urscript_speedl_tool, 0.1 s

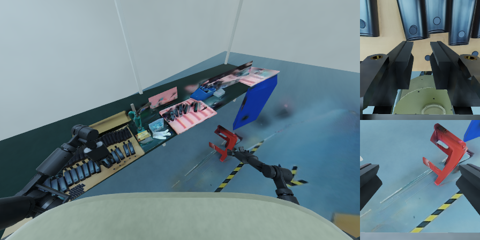R 408 770 493, -1 65 76, 100 -1 3, 78. L -489 761 380, 0 100 0, 78 0 63, 19. Base. Camera 820, 0 68 73, 100 0 0

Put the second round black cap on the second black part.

speedl(in_tool([0.000, 0.000, 0.000, 0.00, 0.00, 0.00]), a=5) # right
rq_move(0) # right
speedl(in_tool([-0.041, 0.009, 0.061, 0.04, 0.00, -0.02]), a=5) # left
rq_move(190) # left
set_base([0.000, 0.000, 0.00])
